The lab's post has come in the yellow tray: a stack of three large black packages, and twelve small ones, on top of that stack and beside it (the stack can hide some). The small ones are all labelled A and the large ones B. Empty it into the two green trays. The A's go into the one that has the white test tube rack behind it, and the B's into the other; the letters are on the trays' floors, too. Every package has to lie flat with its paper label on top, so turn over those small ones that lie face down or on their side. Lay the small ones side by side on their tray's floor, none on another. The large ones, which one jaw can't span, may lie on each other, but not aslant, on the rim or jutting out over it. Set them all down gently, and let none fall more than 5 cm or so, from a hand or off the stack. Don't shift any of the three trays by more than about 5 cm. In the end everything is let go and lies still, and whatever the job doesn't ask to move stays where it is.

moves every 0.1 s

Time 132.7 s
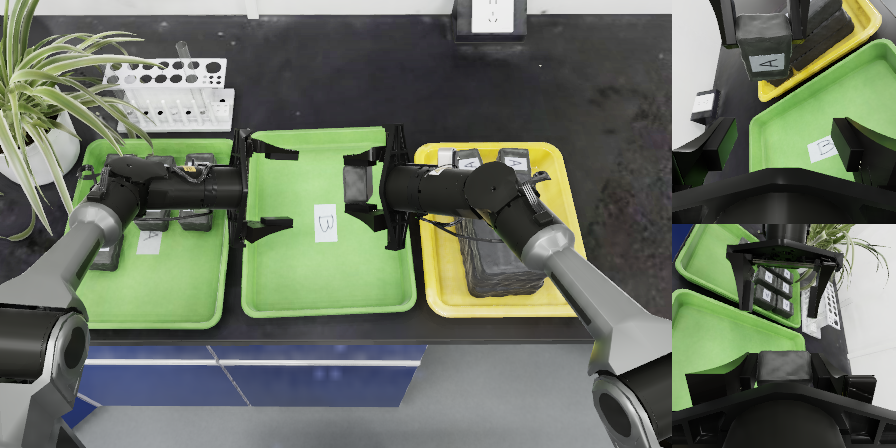C561 R504666356428555542497437577053 L486672358585544527492564423084

R483488489495497507490 L516480493495503487500
R484488489496497507490 L516480494495503487500
R484488488496497507490 L515479494495503487500
R484488488496496507490 L515479494495503487500
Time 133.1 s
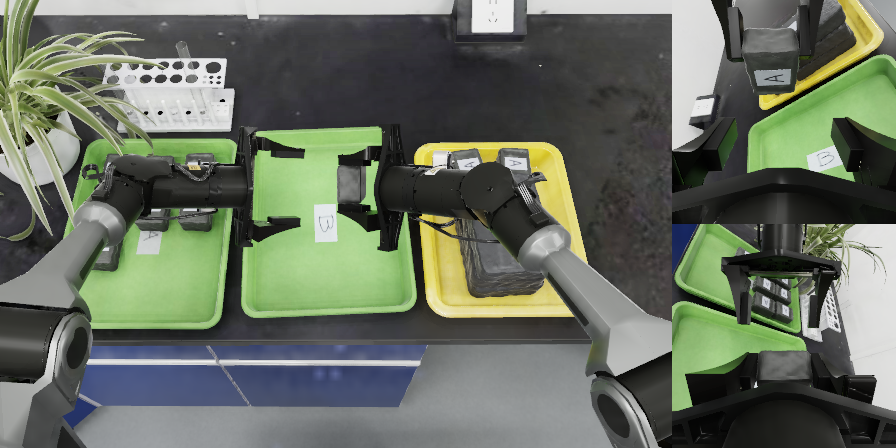C561 R502665356427554542501439579053 L488670358587542526494561421084

R486489489496496506490 L513481494496503488500
R488490490497496505490 L511483495497503489500
R489491490498496504490 L509485495498503490500
R489491490499495504490 L509485495498503491500
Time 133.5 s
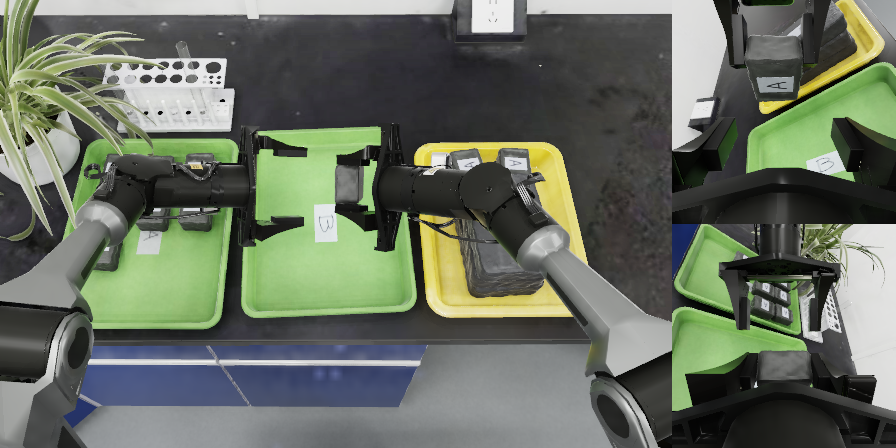C561 R502664356426553541502441580053 L489670358588540525495560420084

R489491490499495504490 L509485495498503491500
R489491490499495504490 L508485495498503491500
R491493492500496502490 L507487496499502492500
R494494495500497501490 L504491498499501495500
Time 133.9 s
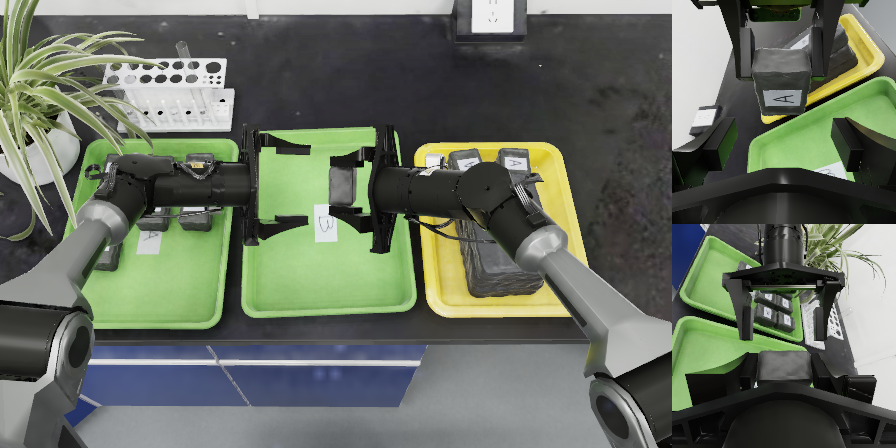C561 R499663354423551539502442581053 L491667357591535523498559419084

R497496497 L502495499500500497500
R500498499
hold
hold
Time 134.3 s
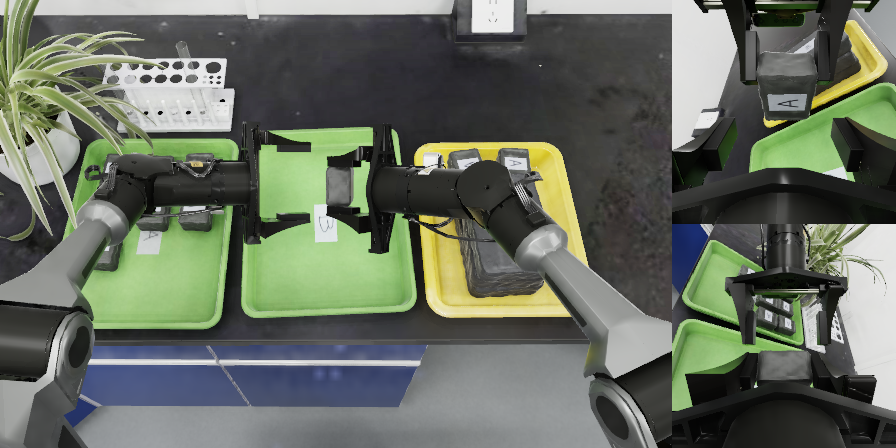C561 R499662353423551538501442581053 L491666357591533523499559419084

hold
hold
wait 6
L510503502
L518506504500501499500
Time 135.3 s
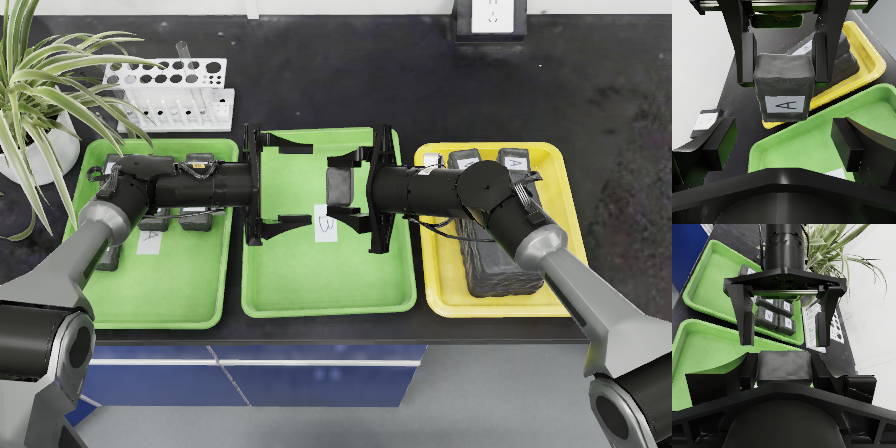C561 R499662353423551538501442581053 L493666356592533522498559419084

L521508506
L518508508
L511504508
L509502508
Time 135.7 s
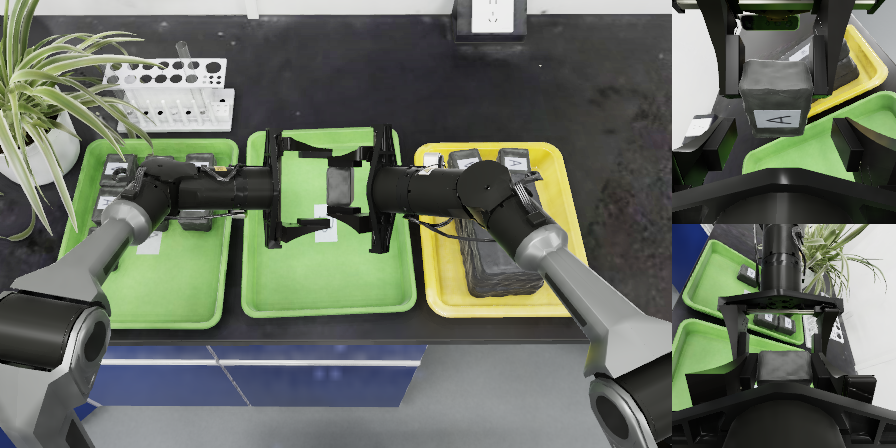C561 R499662353423551538501442581053 L498669356592533521498558418084

L508501508
L508502508
L508502507
L507501506
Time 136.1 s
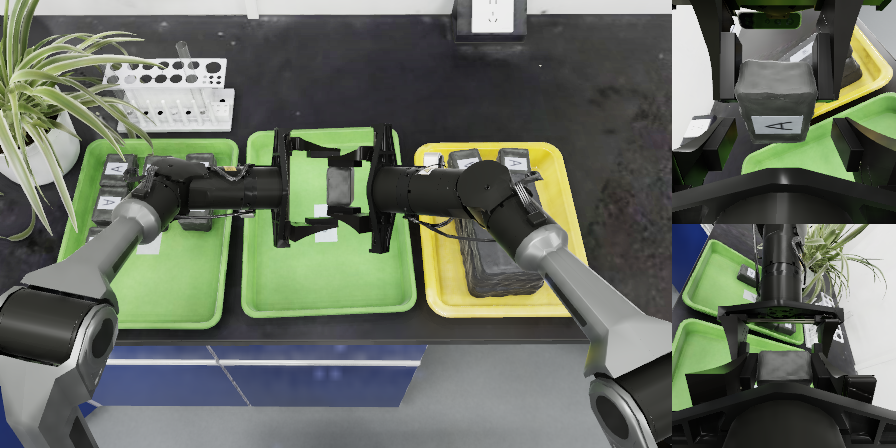C561 R499662353423551538501442581053 L501670357592533521498558418084

L507500506
L506500506
L504499506501499500460
L502498506501499500460
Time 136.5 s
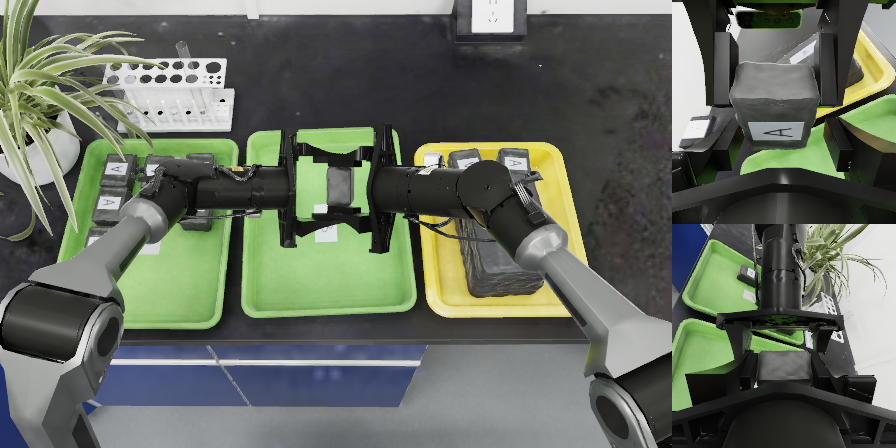C561 R499662353423551537501442581053 L503671358592533522499558418062

L500498505501499500460
L500499502501500501460
L500500502501500501460
L500500502501500501460
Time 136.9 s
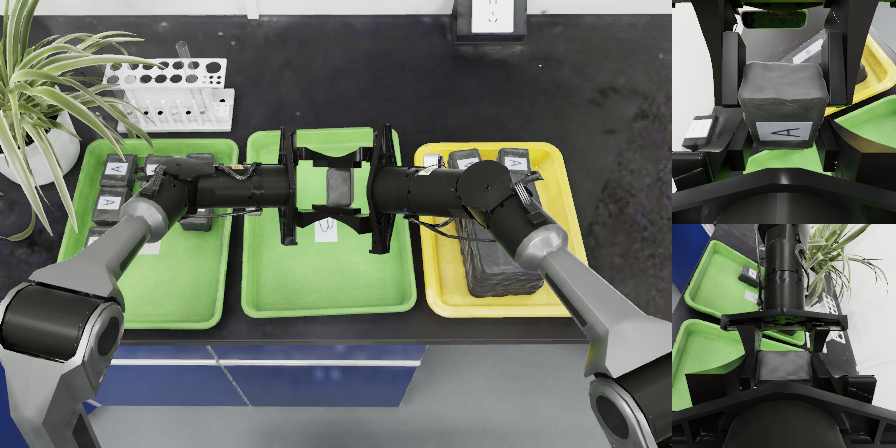C561 R499662353423551537501442582053 L503670359592532522499558419053

hold
hold
hold
hold
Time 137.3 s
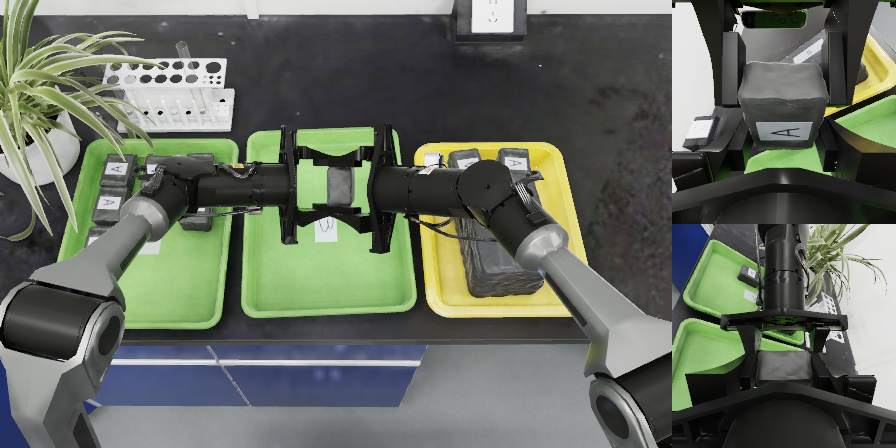C561 R499662353423551537501442581053 L504670359592532522499558419053

hold
R499500500500500500520
R499500500500500500520
R500501499500500500517
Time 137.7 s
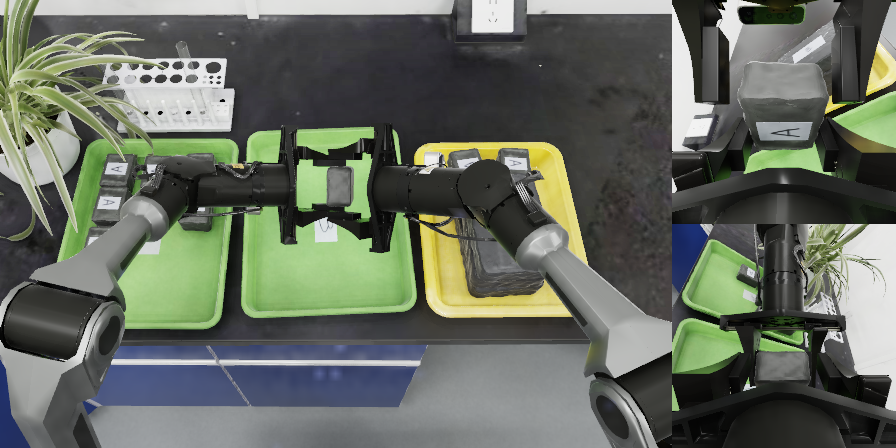C561 R499662353423551538501442581071 L503671359591534522498559419053

R500501499
R507497495 L492495498
R514493491 L484492496
R525492492499500499500 L472492492501500500490
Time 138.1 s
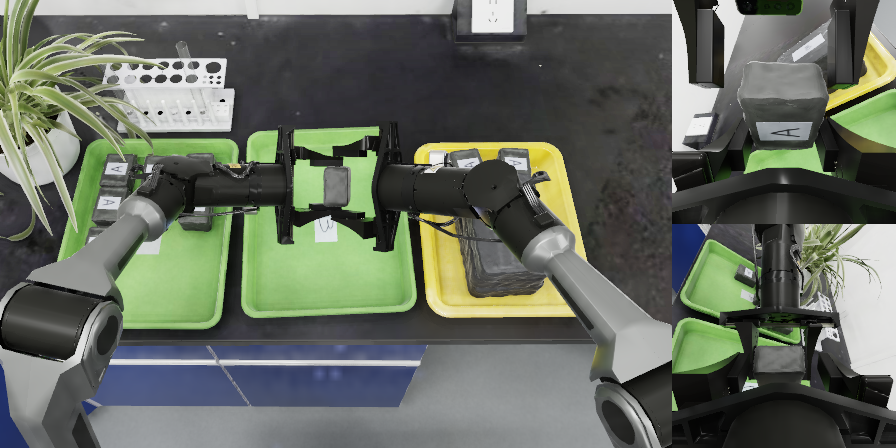C561 R500660353423550539502441580072 L502671359591534522498559419053

R532494492499500497500 L463492490501500502490
R535504499498500494500 L459501487502500506490
R534513505497500492500 L460510484502501510490
R527516506496500493500 L468513485502501509490
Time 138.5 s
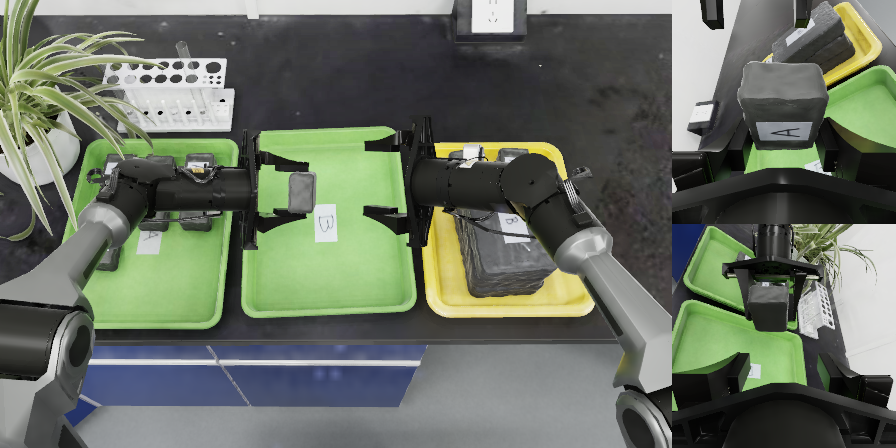C561 R512658354426554541500440580072 L488671356588540524494561421053

R527518508496500493460 L471519484502502511490
R528520511495500493460 L471525483502502513490
R527522511495501493460 L473527484502502514490
R531525512495501492462 L472531485503502516490
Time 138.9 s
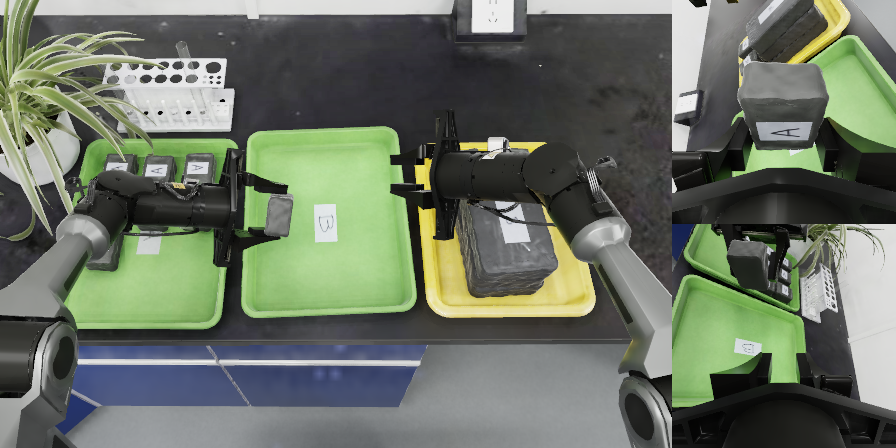C561 R520661357430559541498441580025 L481677351584550523485562423053

R534526512494501491475 L471534487504502518490
R529523510494501492494 L475530489503502515490
R532524509494501492500 L474530490503503516490
R534525508493501492500 L473531490504504517490
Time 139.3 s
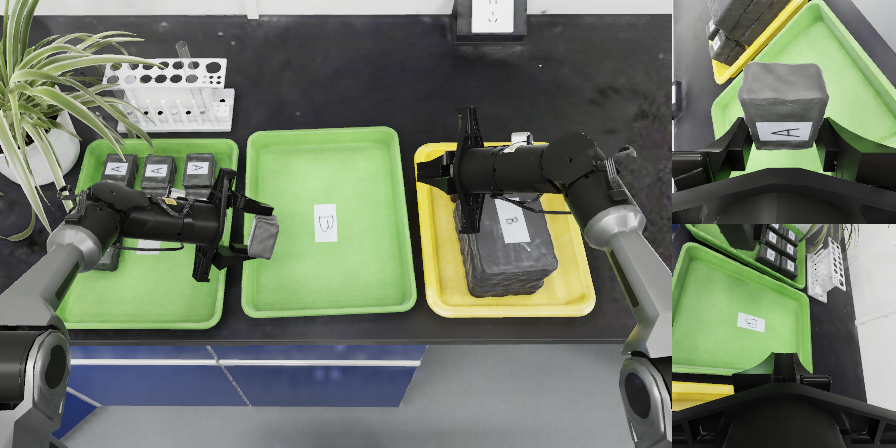C561 R530666362436565541495443582000 L474685348576562522471562427053

R532523507494501493500 L475528491504503515490
R534524506493501492500 L473528492504504516490
R536524505493502492500 L471528492504504517490
R534523503493501493500 L473526493504504516490
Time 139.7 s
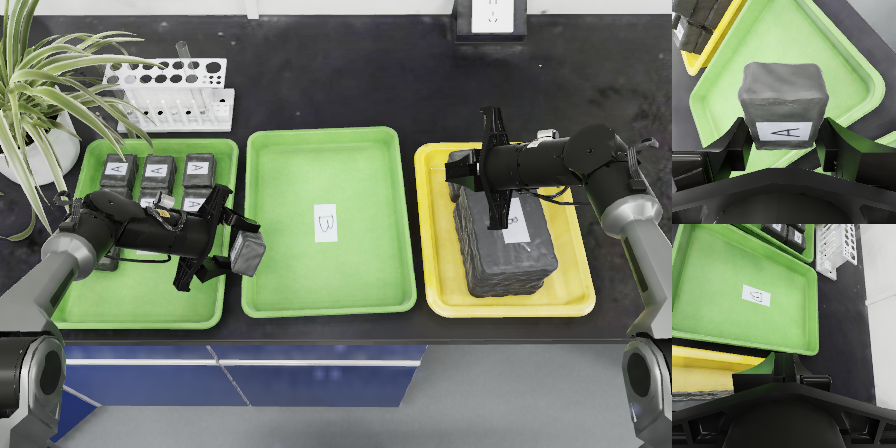C561 R543672365443572540492447585000 L466692344565573522456560433053

R536524502492502493500 L471525495505504516490
R538524501492502492500 L470525496505505517490
R536523500492502493500 L471523497505505516490
R538523498492502493500 L470522498506506517490
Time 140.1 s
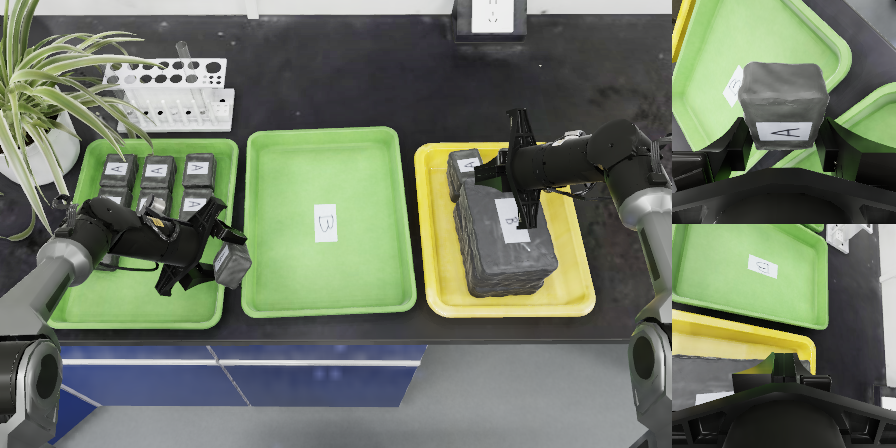C561 R553676367449578538491452587000 L460697343557579522444557439053

R540524497491502493500 L469521499506506517490
R538523496491502493500 L469519500506506516490
R539523494491502493500 L468518502506506517490
R540524492490502493500 L467517503507507517490
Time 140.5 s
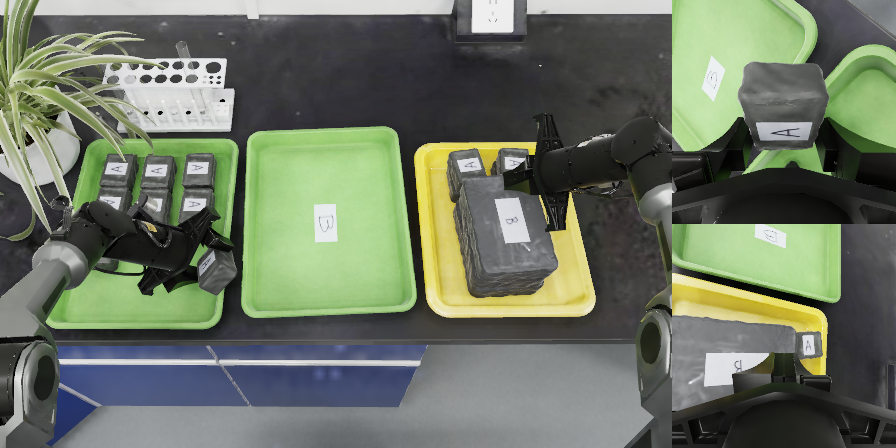C561 R567681367457583535491458590000 L452701343546586523431551449053

R538523492490502493500 L468516504507506517490
R539524489490502493500 L467514506508507518490
R540525487489502494500 L465513509509508519490
R534522487490502495500 L468511509508507517490
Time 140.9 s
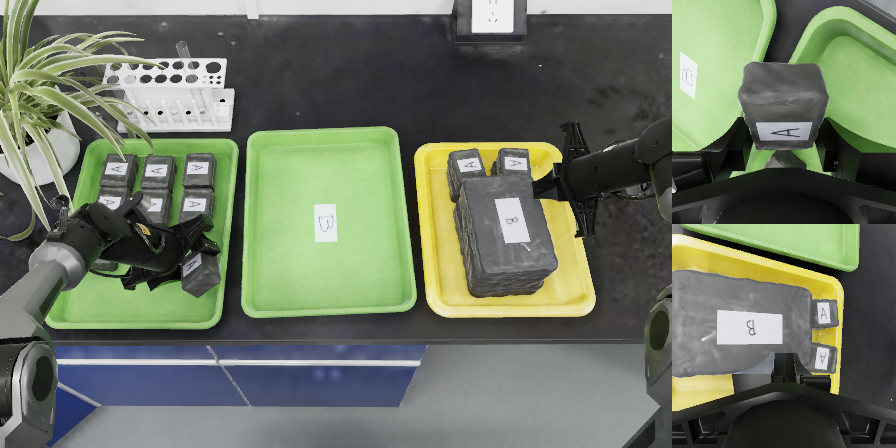C561 R580686366464588530492465593000 L445703344536590525420544459053

R530525484489501496500 L465509512509508519490
R527528480488500496500 L462507515511510521490
R519523482489499497500 L458504520513512523490
R510517485491499498500 L457501524514512524490
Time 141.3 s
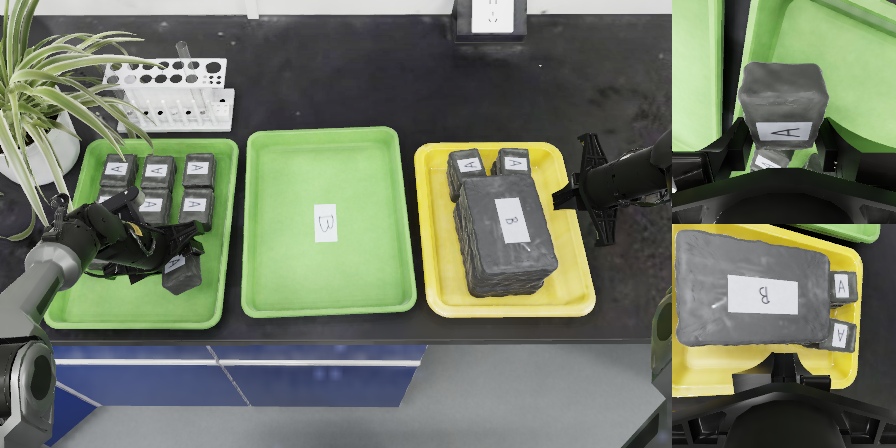C561 R587691363467591526492470595000 L437704346525592530410533472053

R503512488493499499500 L458498527514512524490
R502509490495499500500 L458497528514513524490
R501509490495499500500 L458496530514513524490
R501509490495499500500 L458496532515513524490
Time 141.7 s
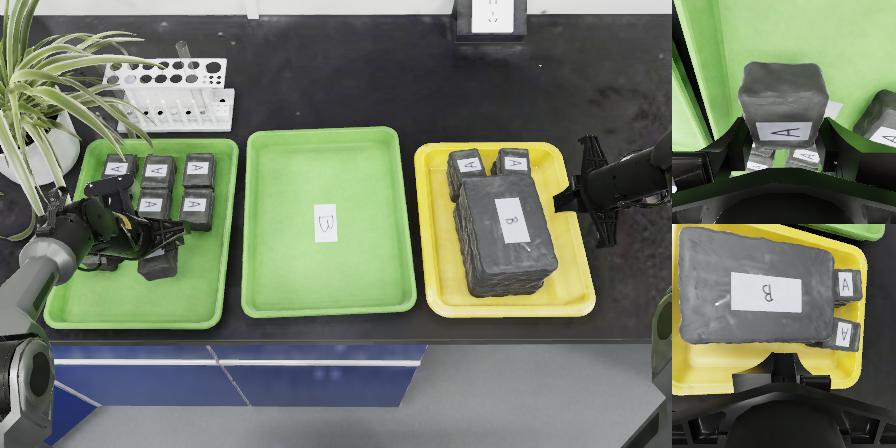C561 R588691363467591525492471595000 L429703351514592536403520486053

R501508491495499500500 L462505528513511522490
R501507493496499500500 L467512524511509519490
R501505495 L476519518509506514490
R500502498 L482522514507504510490
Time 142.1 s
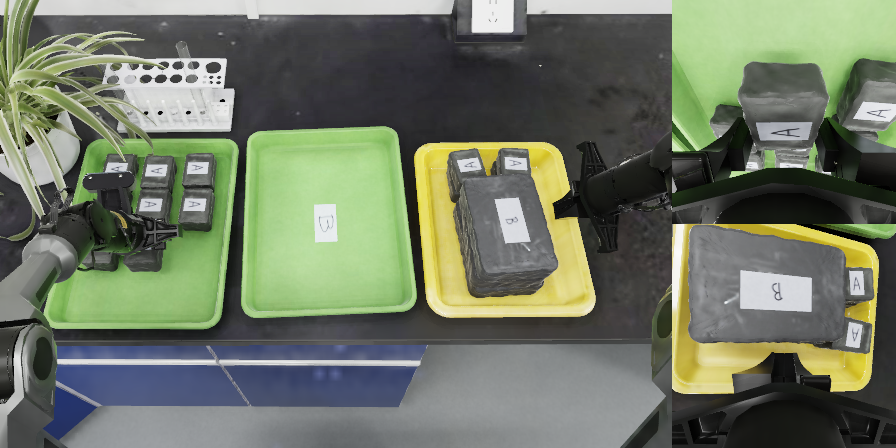C561 R588693361467592521491475596000 L422707356504591542400506497053

L486521511506503507490
L487516513506502506490
L488512514506501506490
L488509515507501506490
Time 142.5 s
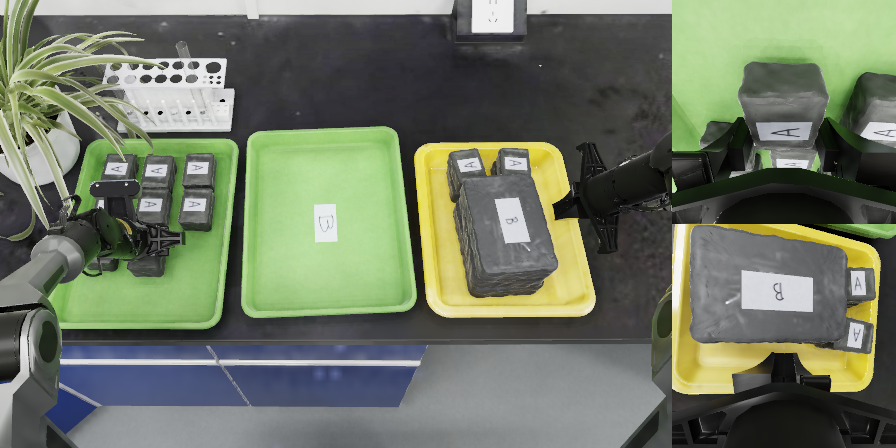C561 R588693361467592521491475597000 L422713357504591541400505499053

L489508515507501506490
L489505514507501506490
L490504514507501506490
L490503516507502506490
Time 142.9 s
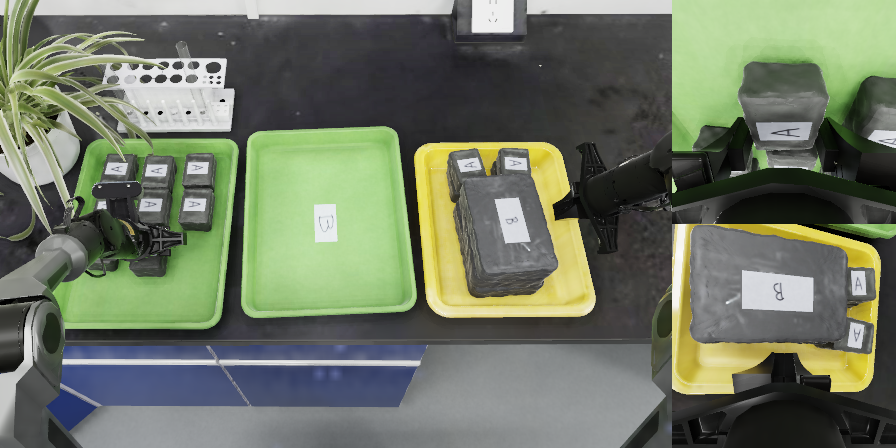C561 R588693361467592520491475597000 L422716358504591542400505498053

L491502516507502506490
L491500515507502506490
L491499513506502506490
L491499512506502506490
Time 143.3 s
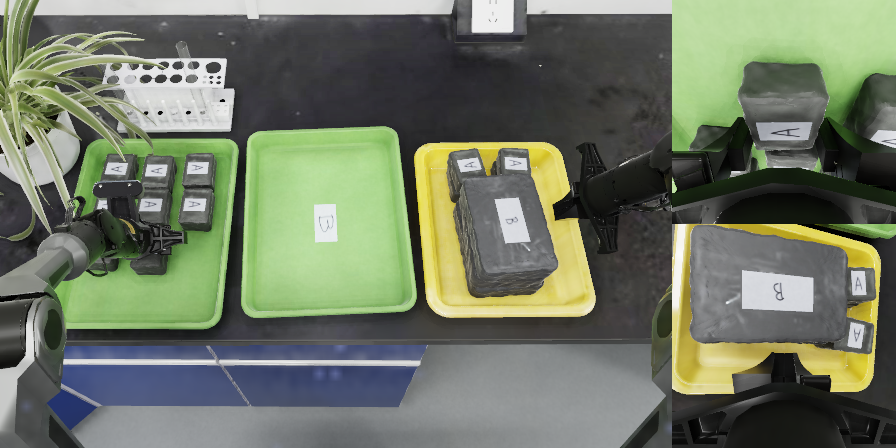C561 R588693361467592520491475597000 L421716359504590543400505498053

L491499511506502506490
L491499511506502506490
L492499509505502505490
L494499507504501504490
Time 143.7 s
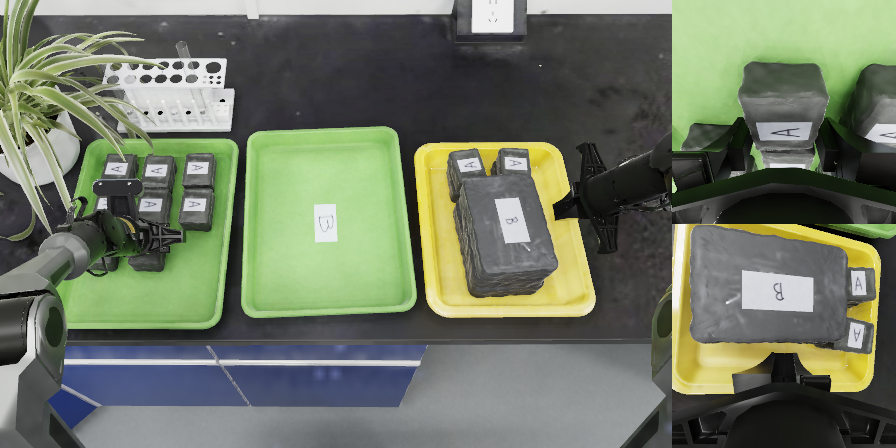C561 R588693361467592520491475597000 L420716361502589545400502499053

L496499504502501503490
L498499502
hold
hold
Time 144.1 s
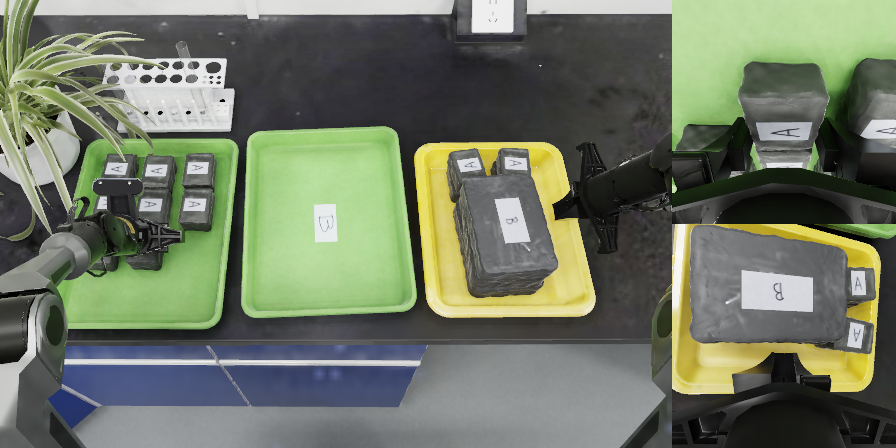C561 R588693361467592520491475597000 L419717362500589547400500501053

hold
L500498501501499500514
L500498501501500500510
L500498500501500500508
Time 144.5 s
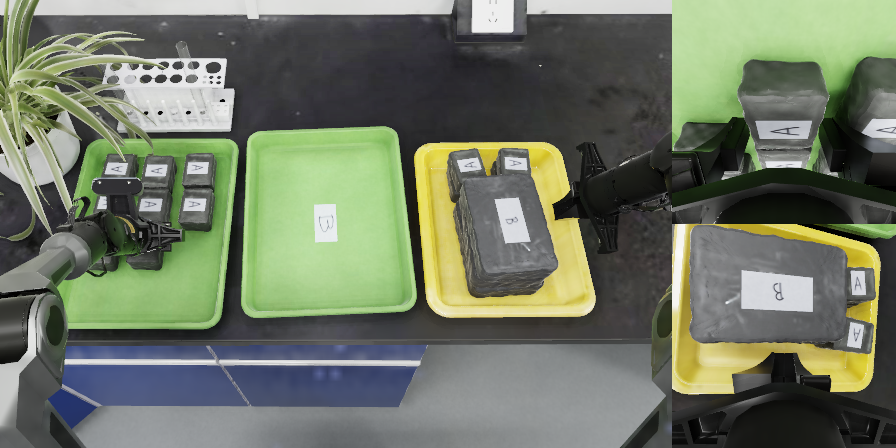C561 R588693361467592520491475597000 L419716362500588547400500500062

hold
L501489498
L501480498
L506471501500502499500
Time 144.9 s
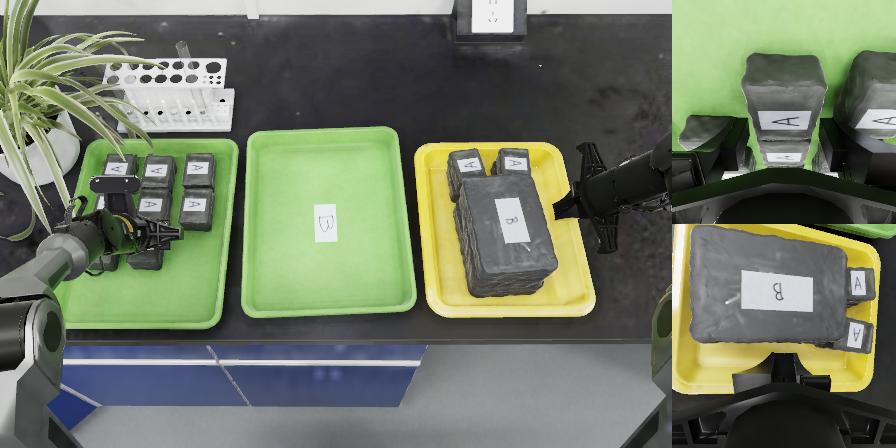C561 R588693361467592521491475597000 L419713362500588548400500500062

L511468505499504499500
L522473514500508499500
L530480520500511499500
L525488516500509500500
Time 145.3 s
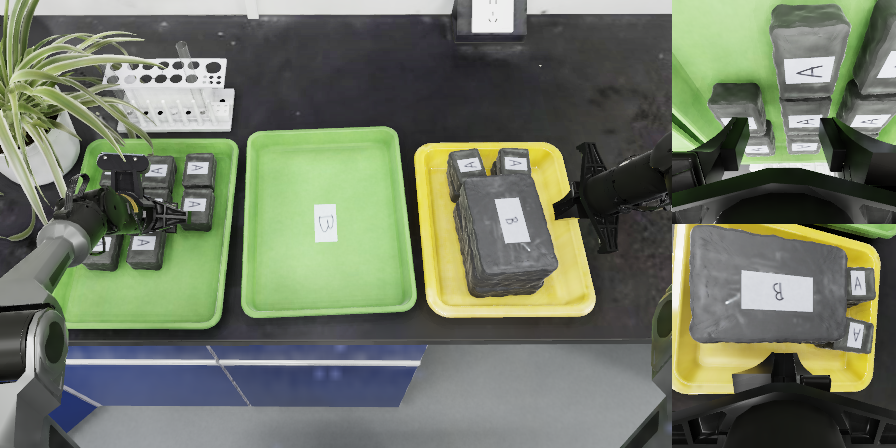C561 R588693361467592521491475597000 L426705367504587549400500508062

L527494515500510500500
L531496516500510499500
L527497514500509499500
L531495515500510498500
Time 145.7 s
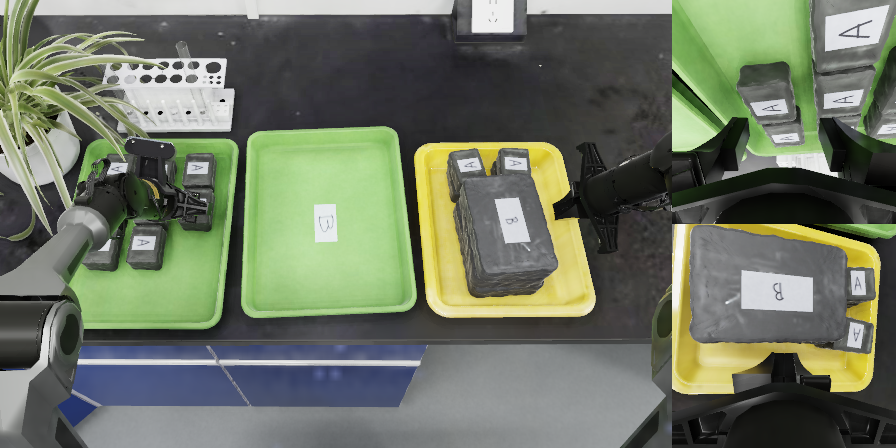C561 R588693361467592521491475597000 L435703371509587549402500519062

L535495516500511498500
L531495514500510498500
L534495512500511498460
L536494512501511498460
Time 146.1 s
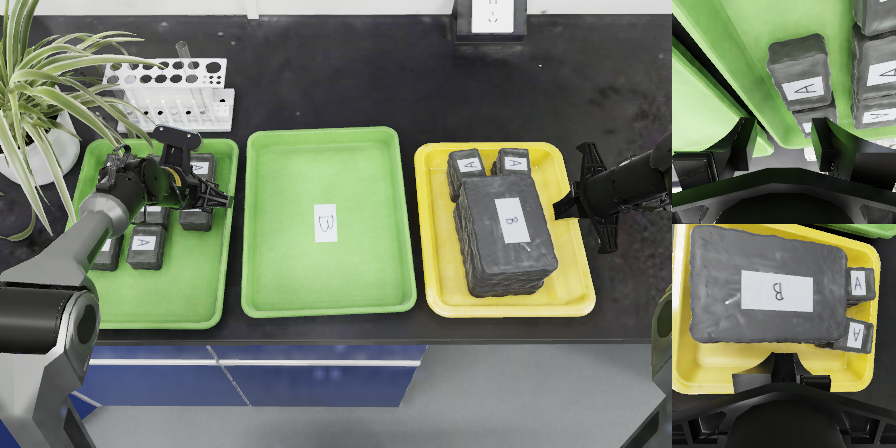C561 R588693361467592520491475597000 L444703376515587548404501529048

L533494511501510498460
L536493510501511498472
L539492510501512498486
L536492508501511498500
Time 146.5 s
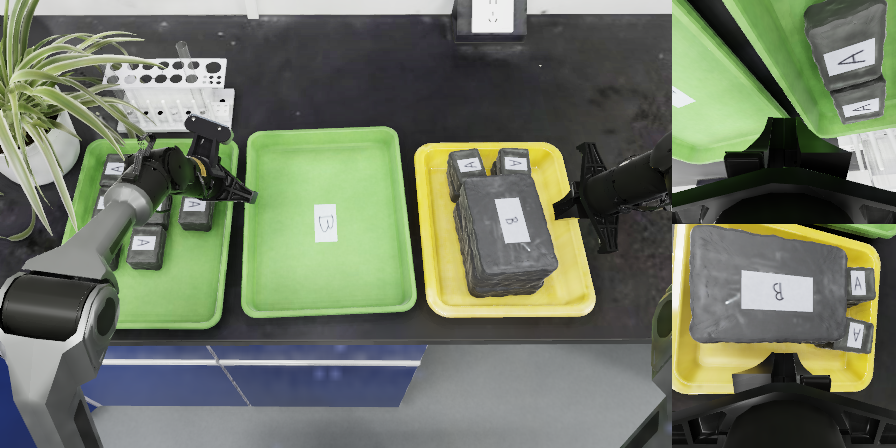C561 R588693361467592520491475597000 L456702380523586546409501542000

L539492507501511497500
L541491506501512497500
L538491505501511497500
L540490503501511497500
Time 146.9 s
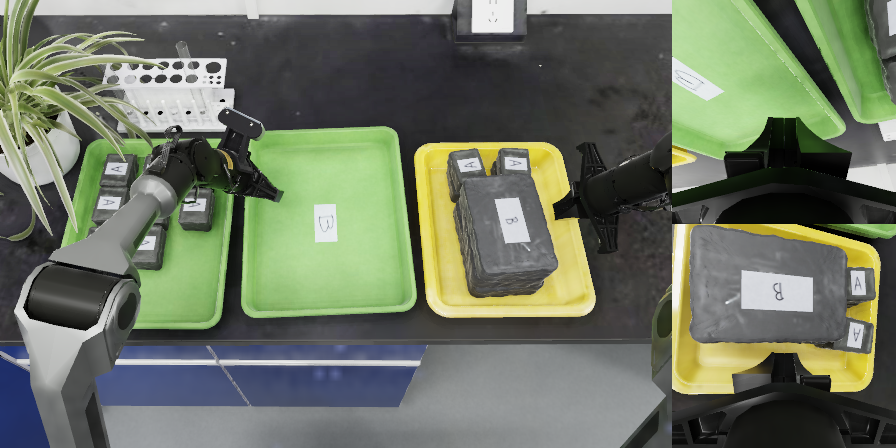C561 R588693361467592520491475597000 L468702382529585544415502553000

L542489502502512496500
L539489501502511496500
L541488500502512496500
L544487499502513496500
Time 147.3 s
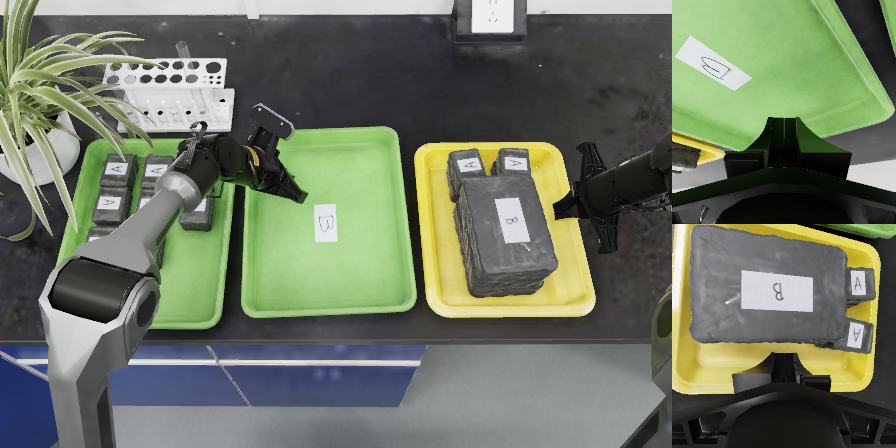C561 R588693361467592520491475597000 L481701382536584541423503564000

L540487498502512496500
L542486495502512496500
L544486494502512495500
L542485494502512495500
